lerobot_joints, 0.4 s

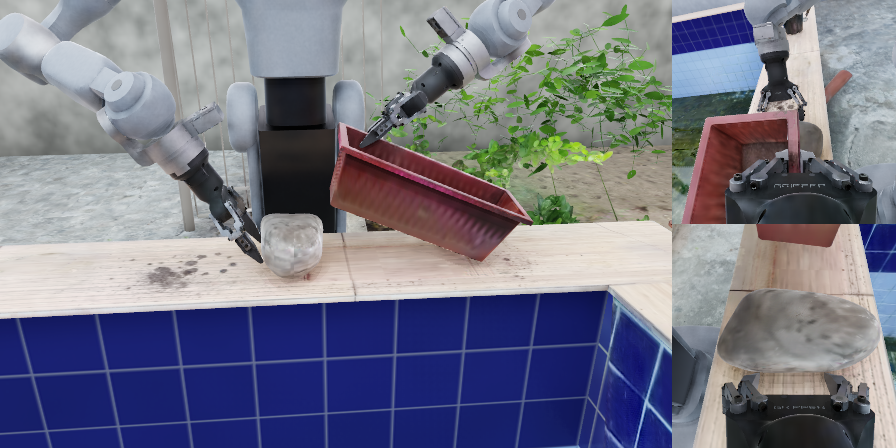R joints -50 44 -20 105 -4 -27 -58, 308 -69 23, -3 55 -84, 100 4 -1, 78. L joints -40 4 119 -129 -30 -3 27, 254 110 187, 17 -79 -59, -98 -8 -18, 14. Camera 1175 -8 420, -92 7 -38, 8 100 -1
{"right_j1.pos": -49.6, "right_j2.pos": 43.5, "right_j3.pos": -19.7, "right_j4.pos": 104.9, "right_j5.pos": -3.6, "right_j6.pos": -27.1, "right_j7.pos": -57.9, "right_grip.pos": 76, "left_j1.pos": -39.6, "left_j2.pos": 4.5, "left_j3.pos": 119.2, "left_j4.pos": -129.0, "left_j5.pos": -30.0, "left_j6.pos": -2.9, "left_j7.pos": 27.3, "left_grip.pos": 14}

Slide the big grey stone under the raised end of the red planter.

{"right_j1.pos": -48.9, "right_j2.pos": 49.7, "right_j3.pos": -21.4, "right_j4.pos": 105.7, "right_j5.pos": -6.4, "right_j6.pos": -31.3, "right_j7.pos": -57.5, "right_grip.pos": 75, "left_j1.pos": -36.6, "left_j2.pos": 7.9, "left_j3.pos": 115.0, "left_j4.pos": -127.5, "left_j5.pos": -29.3, "left_j6.pos": -4.0, "left_j7.pos": 31.2, "left_grip.pos": 0}
